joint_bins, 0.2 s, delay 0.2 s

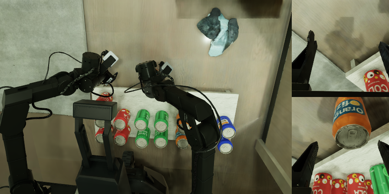R joints 39 100 -89 16 -29 60, 334 -113 142, -12 12 -98, -68 -73 0, 87. L joints -50 103 -100 11 43 31, 399 63 191, 11 -10 -99, -68 -73 0, 87. Camera 603 -185 1014, -37 10 -92, 3 -99 -11

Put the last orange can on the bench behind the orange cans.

130 125 132 129 126 129 221 128 128 128 128 128 128 223
